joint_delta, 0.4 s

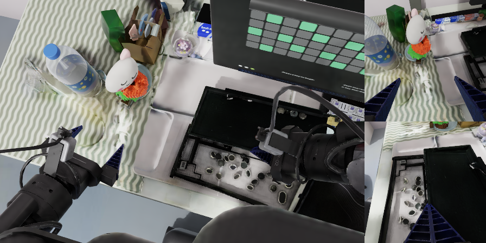R joints -30 -45 47 -106 -77 52 -136, 278 -5 67, -2 73 -68, 100 -3 -6, 2. L joints 64 42 5 -139 29 7 85, 208 326 141, 82 -12 -55, -15 -99 -2, 103. Camera 145 38 866, 19 16 -97, 27 -96 -11

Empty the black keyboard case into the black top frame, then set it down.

R559402497376545494512498
